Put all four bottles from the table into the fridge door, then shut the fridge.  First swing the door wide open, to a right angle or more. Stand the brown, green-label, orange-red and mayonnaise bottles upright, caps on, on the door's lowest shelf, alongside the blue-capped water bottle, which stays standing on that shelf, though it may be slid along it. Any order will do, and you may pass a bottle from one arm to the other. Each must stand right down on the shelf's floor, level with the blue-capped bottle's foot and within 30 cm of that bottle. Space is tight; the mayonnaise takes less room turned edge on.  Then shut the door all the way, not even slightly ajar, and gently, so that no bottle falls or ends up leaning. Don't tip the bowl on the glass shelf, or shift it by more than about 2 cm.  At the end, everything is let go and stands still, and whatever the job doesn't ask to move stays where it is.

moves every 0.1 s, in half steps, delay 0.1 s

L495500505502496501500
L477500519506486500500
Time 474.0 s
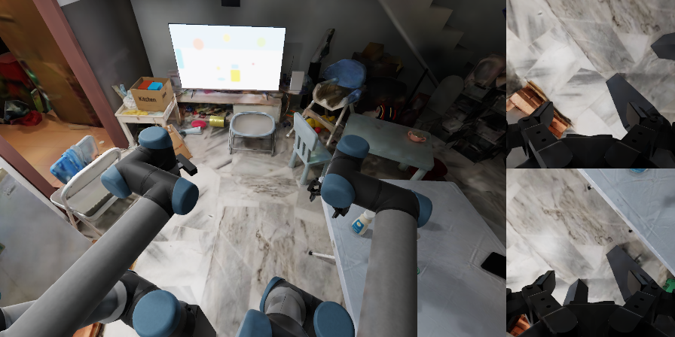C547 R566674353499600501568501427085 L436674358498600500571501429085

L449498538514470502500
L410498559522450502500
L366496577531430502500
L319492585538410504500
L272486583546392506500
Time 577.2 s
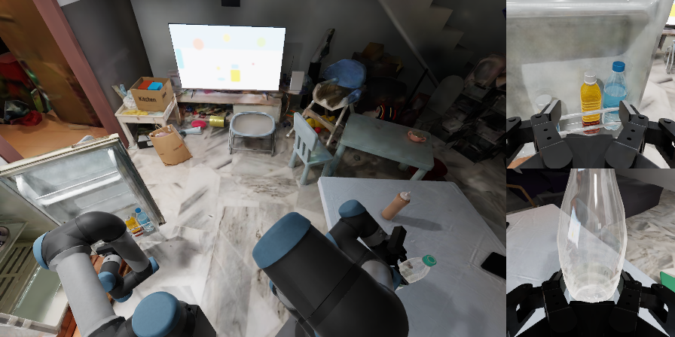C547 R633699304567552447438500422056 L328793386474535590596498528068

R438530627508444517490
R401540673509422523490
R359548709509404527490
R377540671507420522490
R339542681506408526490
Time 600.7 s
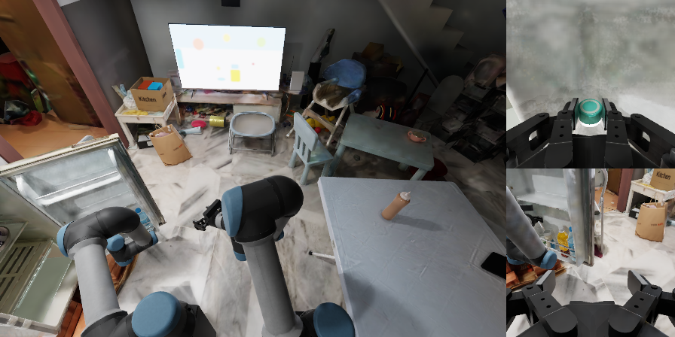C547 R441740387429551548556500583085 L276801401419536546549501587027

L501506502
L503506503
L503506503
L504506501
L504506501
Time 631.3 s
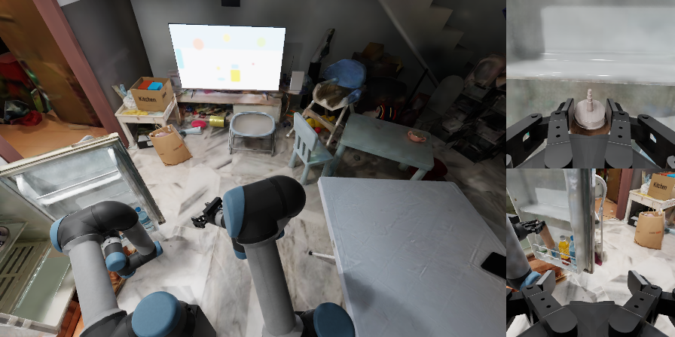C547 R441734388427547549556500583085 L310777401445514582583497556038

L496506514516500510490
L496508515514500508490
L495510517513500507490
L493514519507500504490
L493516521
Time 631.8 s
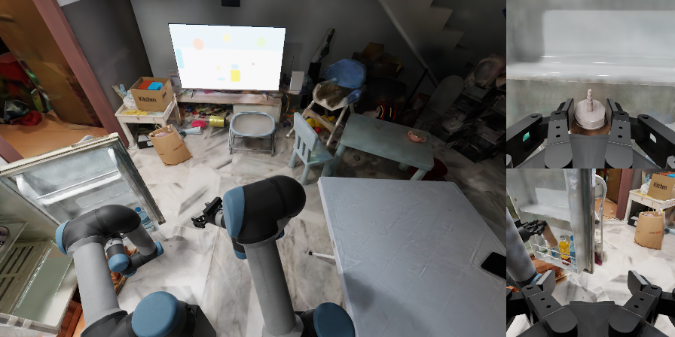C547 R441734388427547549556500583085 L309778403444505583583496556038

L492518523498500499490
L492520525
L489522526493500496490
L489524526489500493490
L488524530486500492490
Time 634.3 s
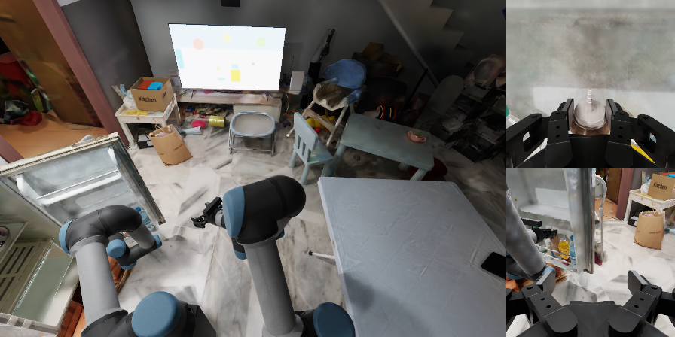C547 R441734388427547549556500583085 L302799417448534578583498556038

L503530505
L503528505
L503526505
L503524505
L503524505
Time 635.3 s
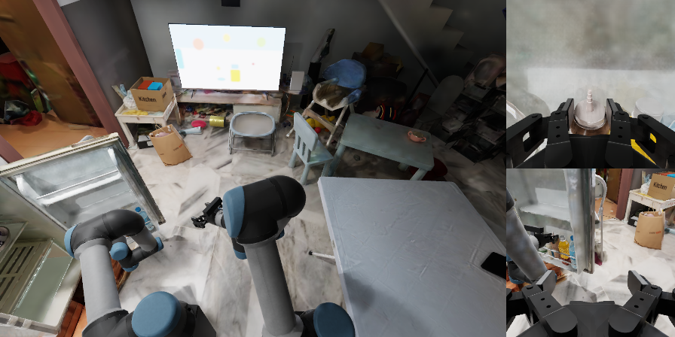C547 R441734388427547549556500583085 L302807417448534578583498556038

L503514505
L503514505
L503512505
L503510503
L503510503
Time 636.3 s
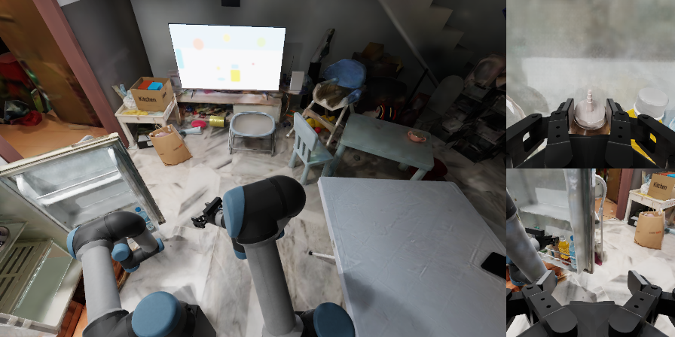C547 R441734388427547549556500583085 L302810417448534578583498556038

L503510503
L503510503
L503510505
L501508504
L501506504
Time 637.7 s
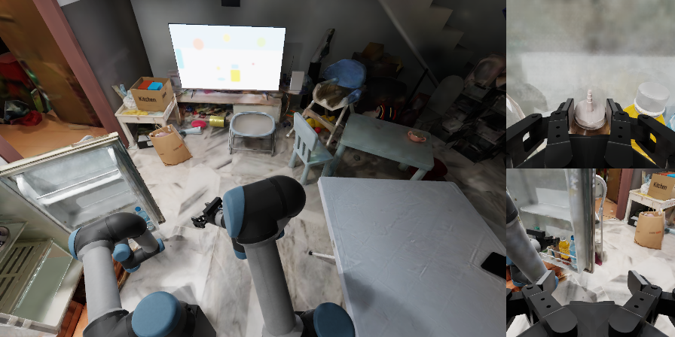C547 R441734388427547549556500583085 L302812417448534578583498556038

L502502499500500500514
L502502499500500500513
L502502499498500499513
L501502498498500499513
L501502498498500499513
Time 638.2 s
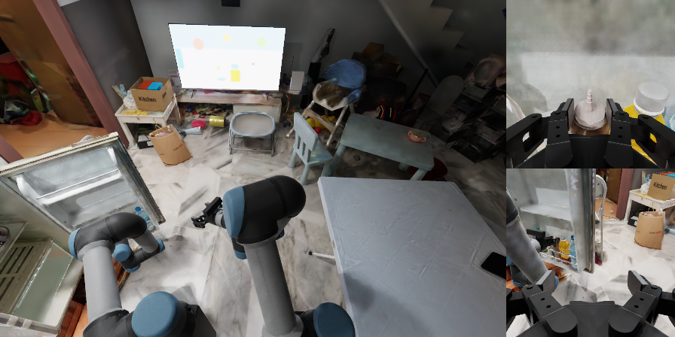C547 R441734388427547549556500583085 L302812418448534578583498556045

hold
L504494493
L508488486
L511484480
L514480477
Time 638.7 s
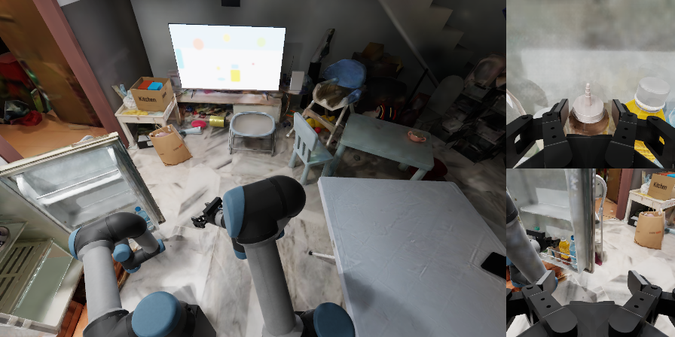C547 R441734388427547549556500583085 L303813416448535578583498556051

L515478475
L517476475
L517474475
L517474473
L517476473
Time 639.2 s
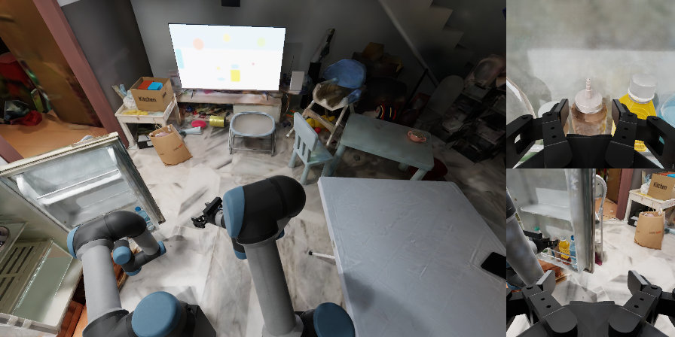C547 R441734388427547549556500583085 L306811412448535578583498556051

L517478473
L517480473
L517482473
L518484472
L518486472
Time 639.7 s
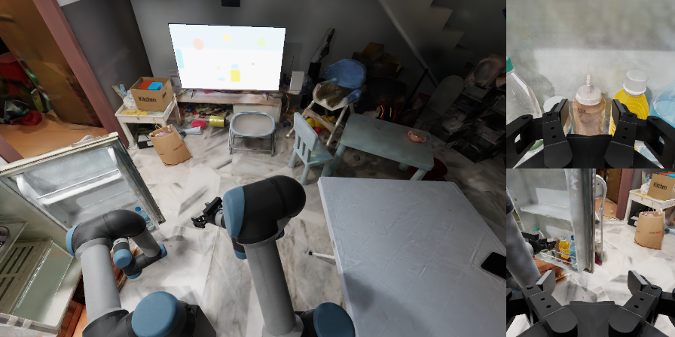C547 R441734388427547549556500583085 L309809408448535578583498556051

L518488472
L518490472
L518490472
L518490472
L518490472
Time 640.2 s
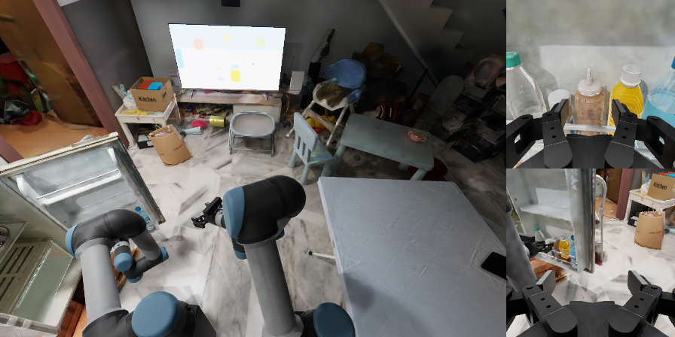C547 R441734388427547549556500583085 L312809403448535578583498556051

L518490472
L518492470
L518492470
L518490470502500501460
L518488472502500501460
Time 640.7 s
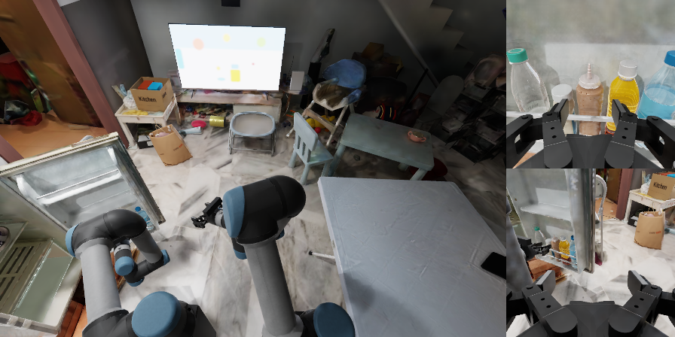C547 R441734388427547549556500583085 L315808399448535578583498556051

L514490477502500501460
L514484479
L512480478502500501460
L511474480502500501475
L511468480502500501489
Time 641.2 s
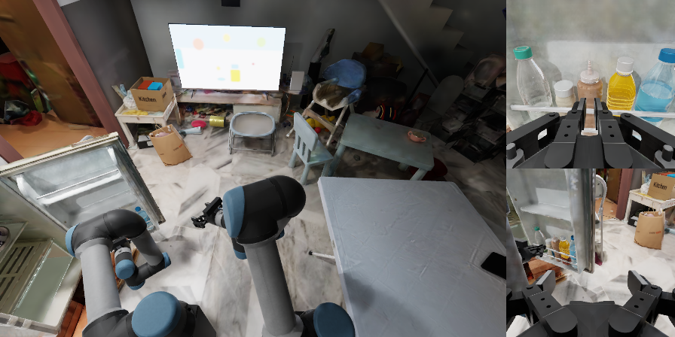C547 R441734388427547549556500583085 L318808395448535578583498556011

L511464482502500501489
L511462482
L508462484
L508462484
L505468487
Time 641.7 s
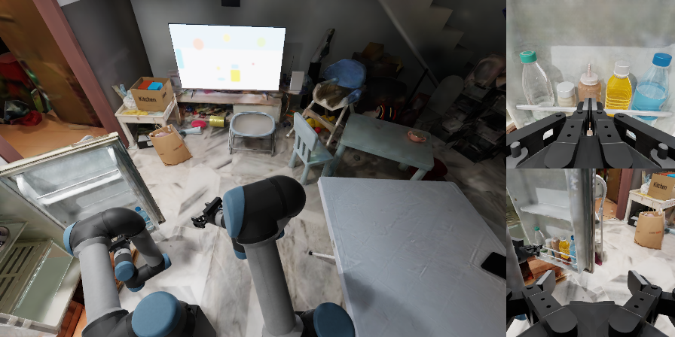C547 R441734388427547549556500583085 L320804392448535578583498556001

L502474492
L501482496
L498486499
L498488499
L496490501
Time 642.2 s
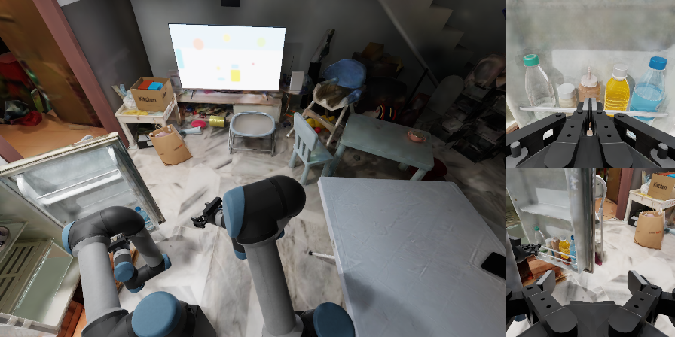C547 R441734388427547549556500583085 L321801390448535578583498556001

L496492501
L498494501
L498496501
hold
hold
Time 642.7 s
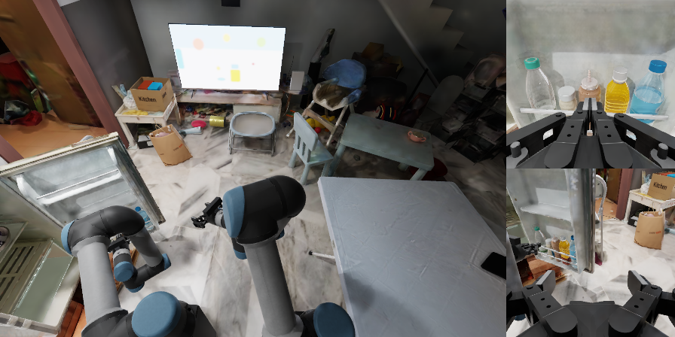C547 R441734388427547549556500583085 L321800390448534578583498556001

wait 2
L498498501
L494482509498502501499
L484460521496502501499
L477430533494504500499
L468398543490506499499
L462366550488510497499
L460336550486512496499
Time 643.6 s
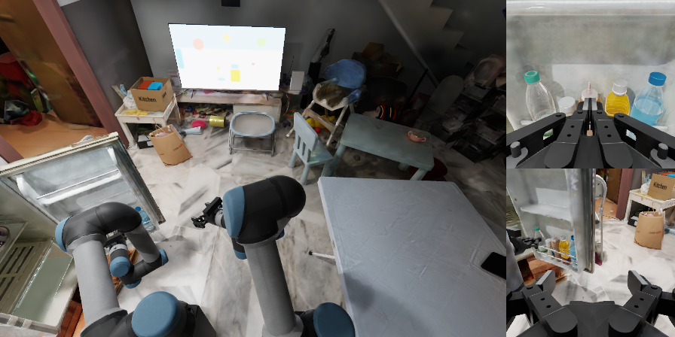C547 R441734388427547549556500583085 L318792394449536578584499555001

L464310544485514496499
L469286533483514495499
L479268517483516495499
L492256498481516495499
L508250475481516495499
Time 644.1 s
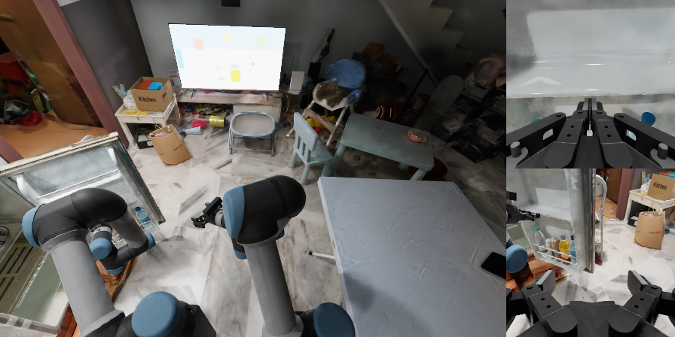C547 R441734388427547549556500583085 L312763401455543578587502549001

L527250453481518493499
L545254429483518494499
L563266409483518494499
L578284392484518492499
L591306379486518492499
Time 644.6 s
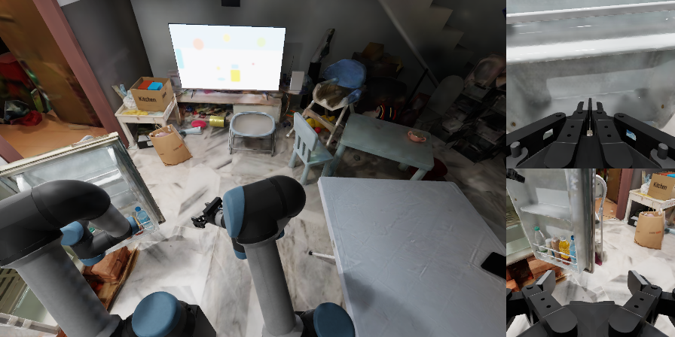C547 R441734388427547549556500583085 L316726394463551578591503541001

L602328371486518492499
L609354367487516493499
L612378370487516493499
L608402377489514493499
L601424388491512494499
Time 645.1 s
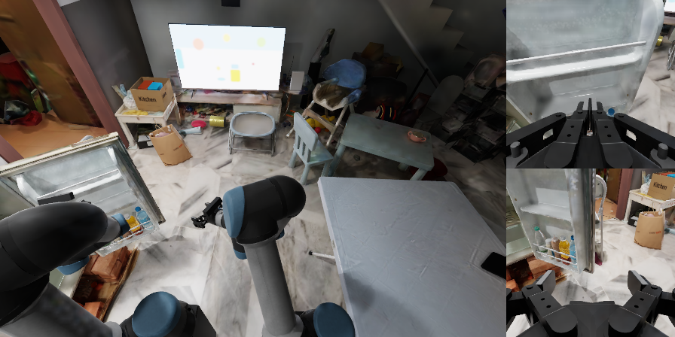C547 R441734388427547549556500583085 L330700376472558577594502533001

L590444401493510494499
L574462420495508495499
L556478442495506495499
L537488462497504497499
L522496479
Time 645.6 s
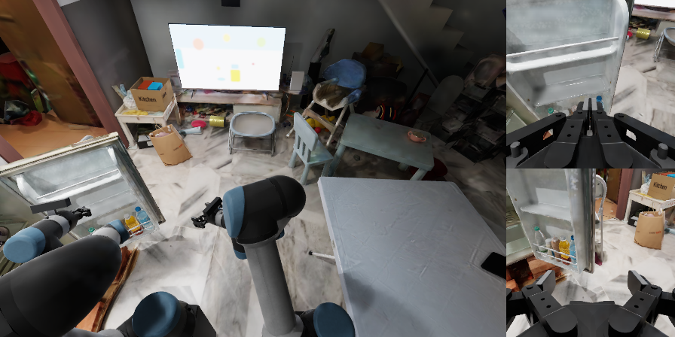C547 R441734388427547549556500583085 L342690362477561576596500528001

L511500488
L506504493
L503504497
L502504499
L502504499
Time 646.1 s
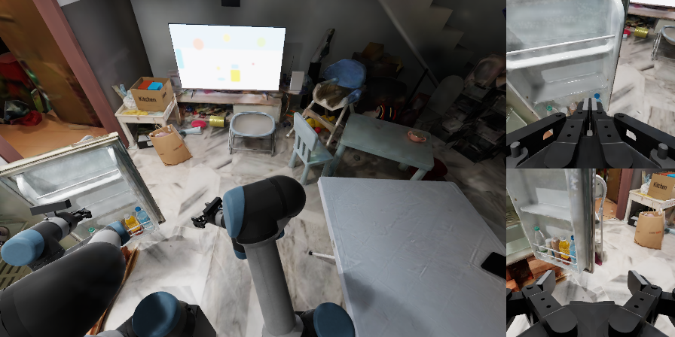C547 R441734388427547549556500583085 L344690360478561576596500527001

L502504499
L494500507
L475492525499496498499
L446480550497490497499
L412466585495482497499
L381452618493474496499
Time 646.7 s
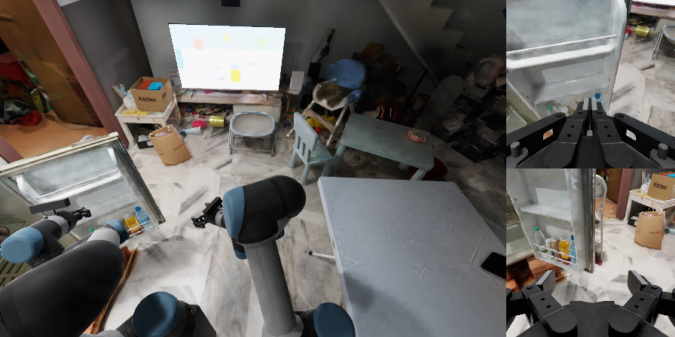C547 R441734388427547549556500583085 L342690362478562575596500529001

L356440649493468496499
L339430675493462496499
L332422694493458496499
L369438654495466497499
L373436661495466497499
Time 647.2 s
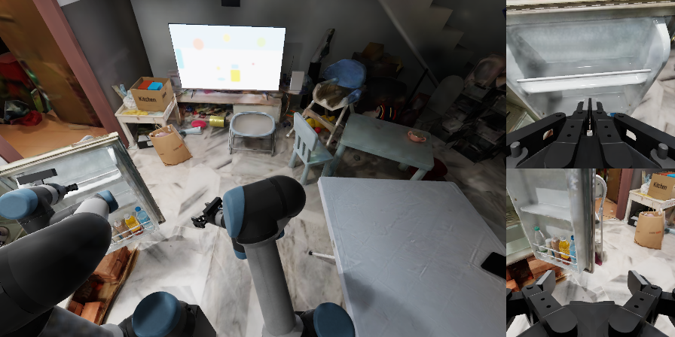C547 R441734388427547549556500583085 L321681383467566568590499544001

L379434665496464499499
L376428676498462499499
L381426680498460501499
L393430673499460502499
L412436655501464502499
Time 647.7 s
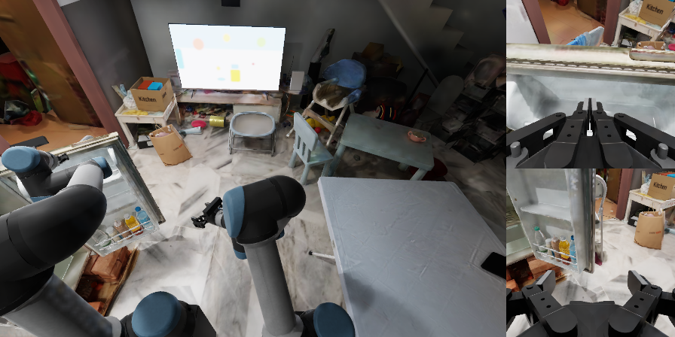C547 R441734388427547549556500583085 L302671408456568559580499560001

L431448629501470502499
L453462595501478502499
L471474563502486501499
L484486539502492501499
L492492523
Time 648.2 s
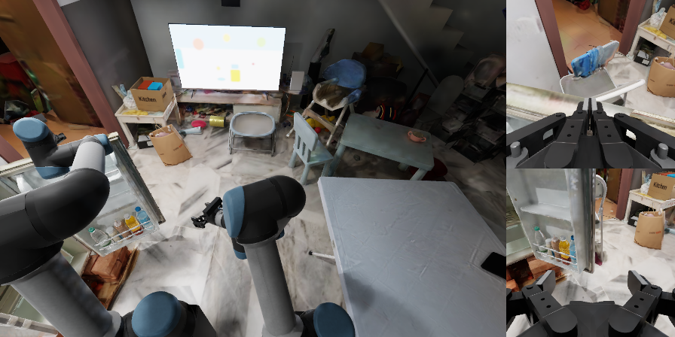C547 R441734388427547549556500583085 L292664425447567552570500571001

L496496514
L497498510
L500498508
L500498506
L501498504
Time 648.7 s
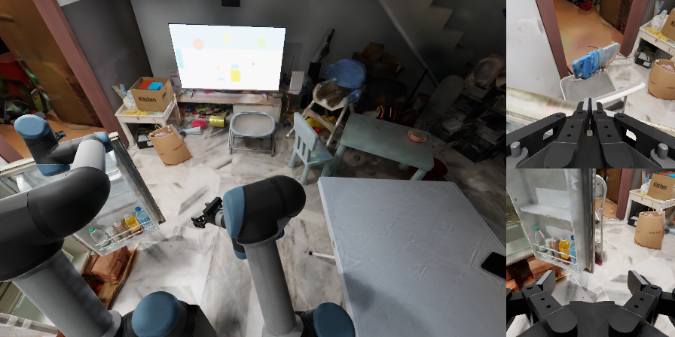C547 R441734388427547549556500583085 L291663427447567552569500572001

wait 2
L500506500
L501512498
L501518498
L501520498
L501522498
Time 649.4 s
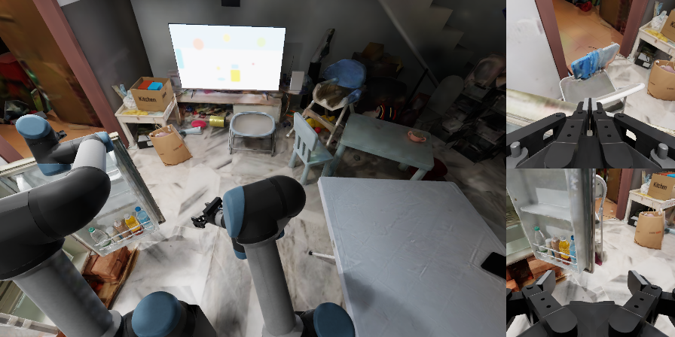C547 R441734388427547549556500583085 L291664427446567552569499572001

L501522498
L501522498
L501520498
L501520496
L501518496
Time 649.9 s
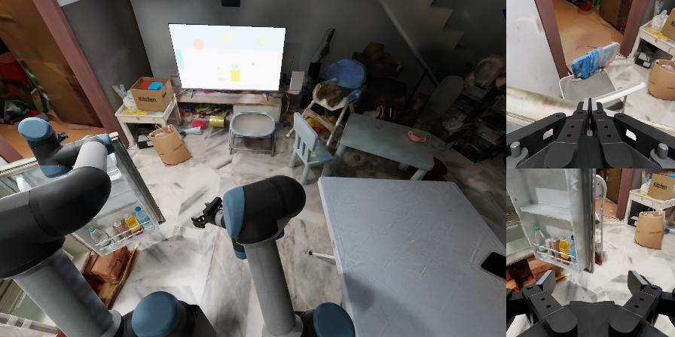C547 R441734388427547549556500583085 L291666427446567552569499572001

L501516496
L501516496
L501514496
L501514498
L501514498
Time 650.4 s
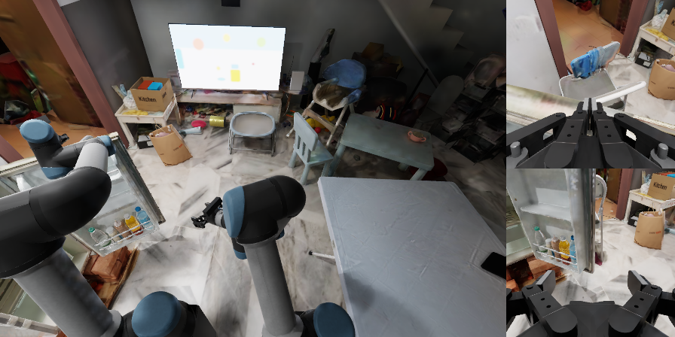C547 R441734388427547549556500583085 L291668427446567552569499572001

L501514498
L501514496
L501514496
L501514496
L501514496
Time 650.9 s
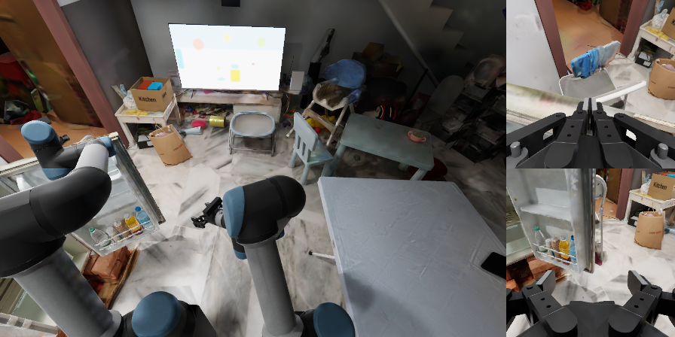C547 R441734388427547549556500583085 L291669427446567552569499572001

L501514496
L501512498
L501510498
L501508498
L501508496
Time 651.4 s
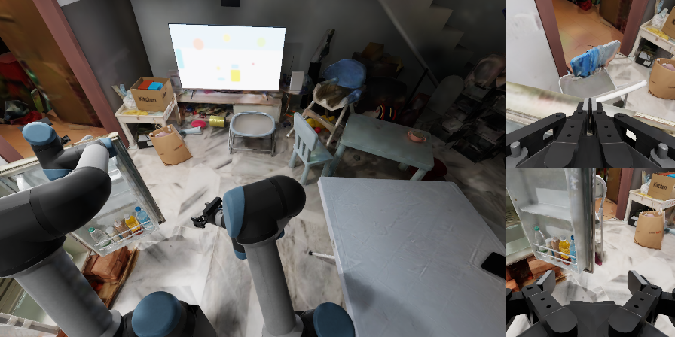C547 R441734388427547549556500583085 L291670427446567552569499572001

L501506496
L501506496
L501506496
L501506496
L501506496
L501506496
L501506496
L501506496
L501506496
L501506496
L506506485
L510506476
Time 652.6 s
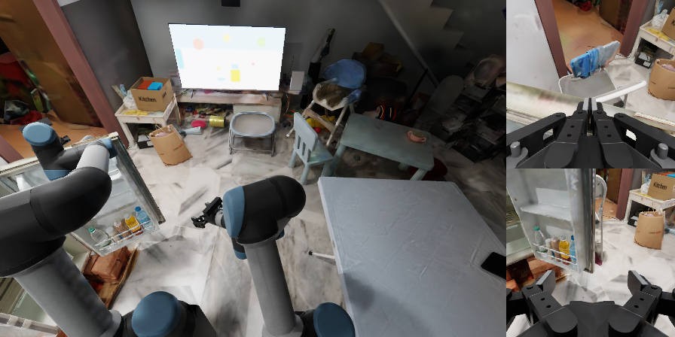C547 R441734388427547549556500583085 L291670427446566552569499572001

L515506465
L519506457
L520506454
L521506450
L521506450
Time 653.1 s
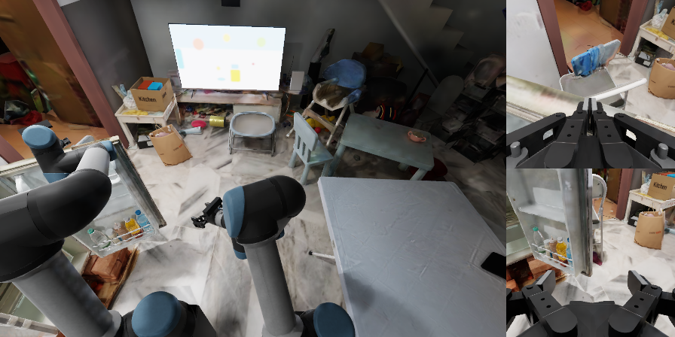C547 R441734388427547549556500583085 L294670423446566552569499572001

L518506453
L516506453
L513506452
L513506450
L512506447
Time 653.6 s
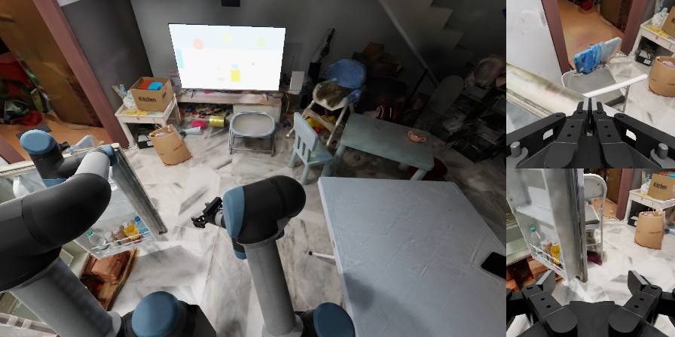C547 R441734388427547549556500583085 L297670417446566552569499572001

L510506445
L510506445
L508506444
L507506448
L505506448
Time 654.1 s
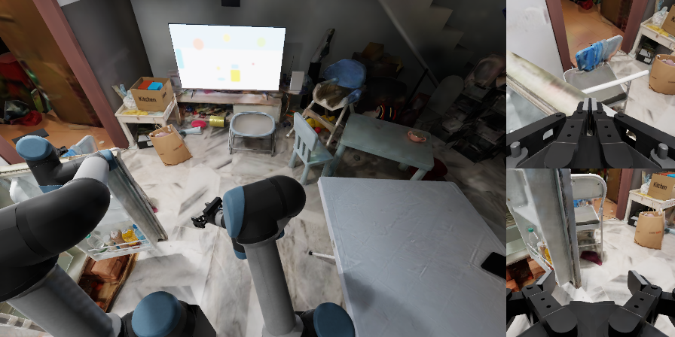C547 R441734388427547549556500583085 L299670410446566552569499572001

L501506447
L500506444
L498506444
L497506441
L497506441
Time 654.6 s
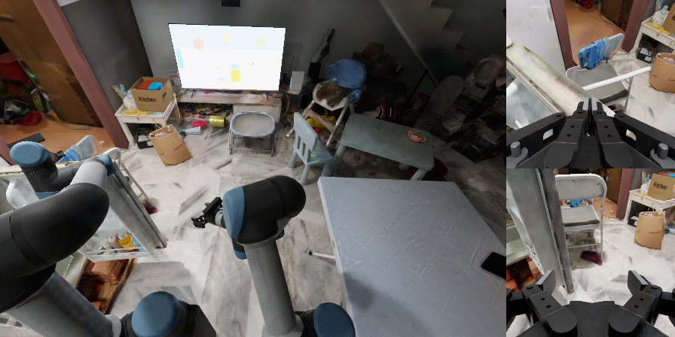C547 R441734388427547549556500583085 L299670403447566553570499572001

L497506441
L496506445
L494506445
L491506446
L489506446
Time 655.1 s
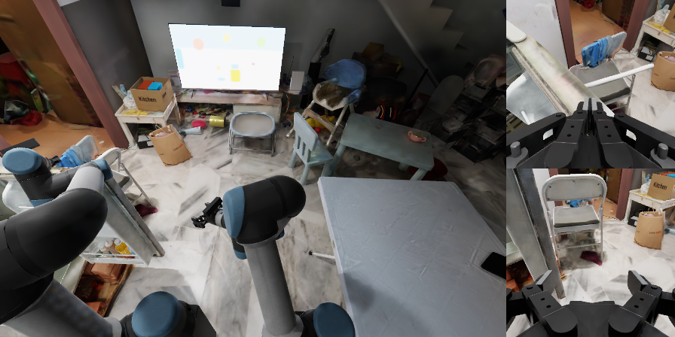C547 R441734388427547549556500583085 L299670396447566553570499572001

L488506443
L486506443
L486506443
L486506443
L487506447
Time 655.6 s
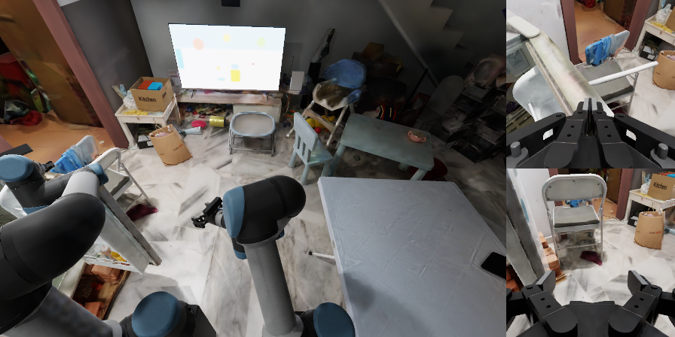C547 R441734388427547549556500583085 L298670389446566553570499572001

L484506448
L482506448
L481506447
L479506447
L479506447
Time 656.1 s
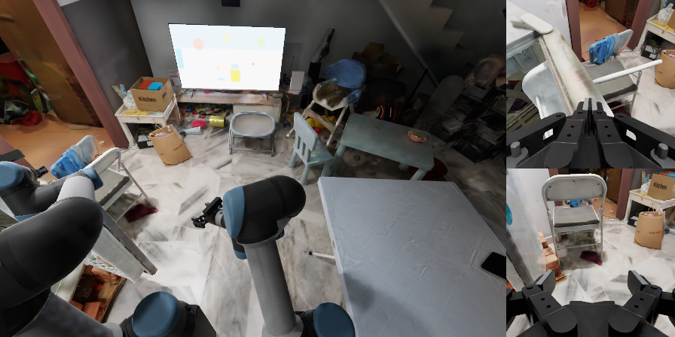C547 R441734388427547549556500583085 L296670382446566552569499572001

L479506447
L479506447
L480506451
L477506453
L475506454
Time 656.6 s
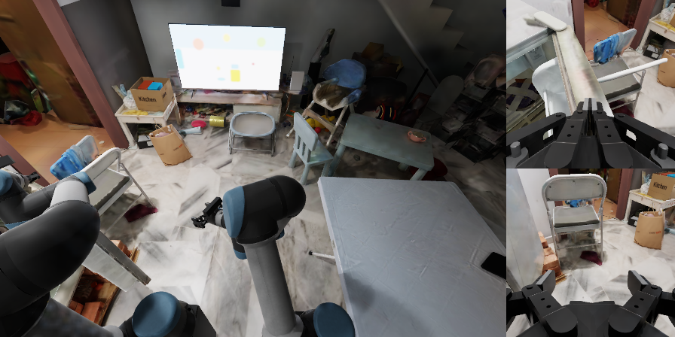C547 R441734388427547549556500583085 L293670376446566552569499572001

L472506456
L470506455
L468506455
L468506455
L468506457
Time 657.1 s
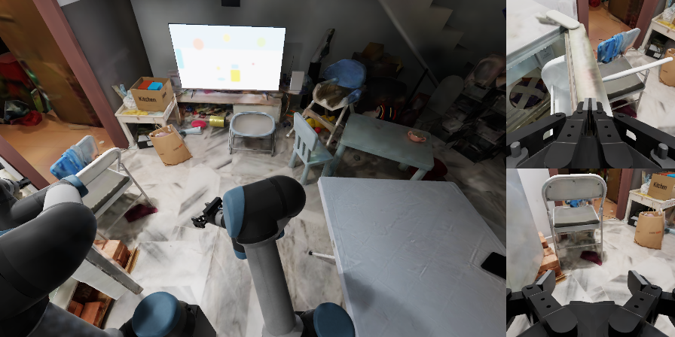C547 R441734388427547549556500583085 L289670369446566552569499572001

L471506459
L468506463
L466506464
L464506464
L461506465
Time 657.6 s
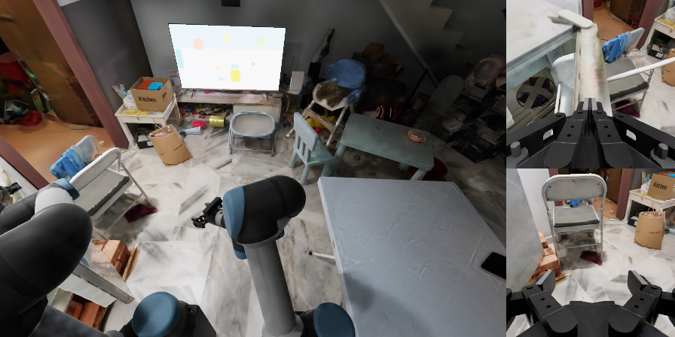C547 R441734388427547549556500583085 L284670364446566552569500572001

L461506465
L461506465
L461506465
L465506468
L462506470
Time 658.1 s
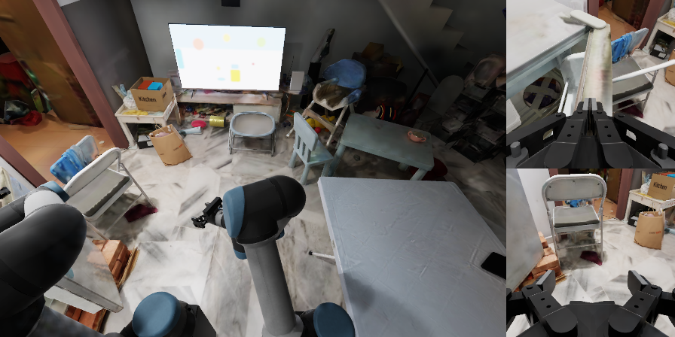C547 R441734388427547549556500583085 L279671359446566552569500572001

L462506472
L458506472
L457508474
L455508474
L455508474
